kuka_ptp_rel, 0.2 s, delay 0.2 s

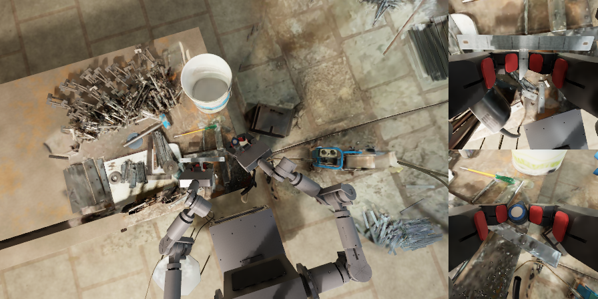R joints -17 80 27 -59 47 63 23, 739 -121 59, 61 23 -76, 35 -93 0, 18. L joints -152 -102 144 -59 -31 89 -37, 650 137 53, 33 -12 -94, -32 -95 0, 2. Camera 576 4 1420, 9 -3 -100, -30 -96 0

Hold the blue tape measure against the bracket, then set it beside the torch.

R: PTP_REL {A1 -0.38, A2 -2.02, A3 0.27, A4 -0.92, A5 3.60, A6 -0.58, A7 -5.45}
R: GRIP(9.1)
L: GRIP(0.0)
